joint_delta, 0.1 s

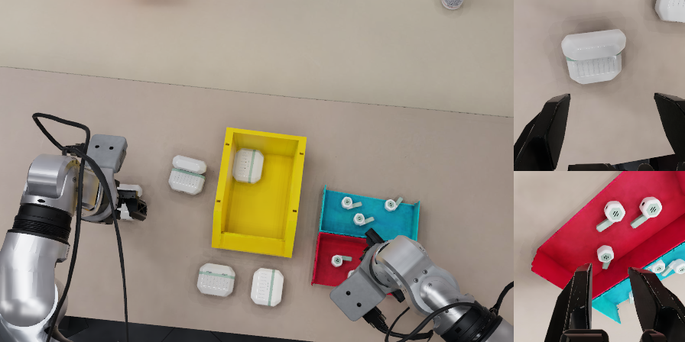R joints -66 -64 56 -15 -15 2 81, 275 -132 62, 18 1 -98, 63 77 12, 26. L joints -87 67 -71 40 -104 85 5, 302 247 65, 12 -13 -98, 0 -99 13, 65. Camera 107 15 1005, 29 4 -96, 15 -99 0

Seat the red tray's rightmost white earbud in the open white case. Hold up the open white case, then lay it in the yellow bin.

R473513543497457497508499 L501495502534447500570501
